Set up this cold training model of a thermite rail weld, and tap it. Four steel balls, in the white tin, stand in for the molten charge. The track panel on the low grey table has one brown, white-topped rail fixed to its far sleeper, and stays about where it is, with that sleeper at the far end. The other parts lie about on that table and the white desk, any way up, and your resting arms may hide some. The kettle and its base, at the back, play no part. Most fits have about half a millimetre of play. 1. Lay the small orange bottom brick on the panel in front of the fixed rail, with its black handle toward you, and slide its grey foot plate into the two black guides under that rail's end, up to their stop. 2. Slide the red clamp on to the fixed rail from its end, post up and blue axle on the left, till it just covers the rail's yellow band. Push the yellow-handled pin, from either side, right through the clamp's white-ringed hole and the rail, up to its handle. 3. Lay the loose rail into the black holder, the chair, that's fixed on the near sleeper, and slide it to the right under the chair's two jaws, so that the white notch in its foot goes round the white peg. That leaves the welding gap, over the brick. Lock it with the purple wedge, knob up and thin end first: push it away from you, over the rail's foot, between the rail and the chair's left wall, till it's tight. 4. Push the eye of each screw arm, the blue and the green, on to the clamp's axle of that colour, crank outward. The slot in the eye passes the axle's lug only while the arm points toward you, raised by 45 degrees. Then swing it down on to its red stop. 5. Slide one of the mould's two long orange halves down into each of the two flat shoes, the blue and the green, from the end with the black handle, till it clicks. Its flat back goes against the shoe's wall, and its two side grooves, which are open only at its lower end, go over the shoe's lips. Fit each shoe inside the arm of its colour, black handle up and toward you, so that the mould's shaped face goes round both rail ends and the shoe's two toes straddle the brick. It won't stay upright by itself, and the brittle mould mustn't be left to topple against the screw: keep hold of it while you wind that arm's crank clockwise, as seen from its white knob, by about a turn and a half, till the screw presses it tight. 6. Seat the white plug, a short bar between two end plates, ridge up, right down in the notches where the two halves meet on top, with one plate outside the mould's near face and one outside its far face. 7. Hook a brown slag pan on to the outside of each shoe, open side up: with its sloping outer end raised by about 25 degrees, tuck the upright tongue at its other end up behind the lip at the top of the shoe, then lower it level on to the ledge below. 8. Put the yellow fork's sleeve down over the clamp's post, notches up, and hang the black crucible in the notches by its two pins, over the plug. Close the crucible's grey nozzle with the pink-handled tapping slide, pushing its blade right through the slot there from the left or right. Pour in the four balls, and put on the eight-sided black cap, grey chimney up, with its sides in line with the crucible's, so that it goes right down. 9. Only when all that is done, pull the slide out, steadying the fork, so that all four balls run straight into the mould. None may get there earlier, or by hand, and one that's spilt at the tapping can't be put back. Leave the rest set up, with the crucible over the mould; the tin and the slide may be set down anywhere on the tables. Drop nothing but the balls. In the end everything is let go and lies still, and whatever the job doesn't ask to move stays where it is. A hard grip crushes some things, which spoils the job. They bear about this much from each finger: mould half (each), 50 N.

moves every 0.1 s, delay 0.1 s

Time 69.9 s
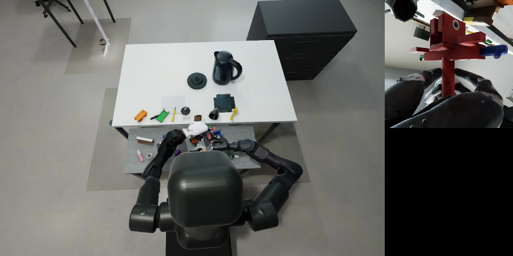C567 R521750342442514580428538442016e613724286 L519742340557580479573463557017e438750288

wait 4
L500500500500500500537
L500500500500500500537
L500500500500500500523
L500500500500500500506
R501500502
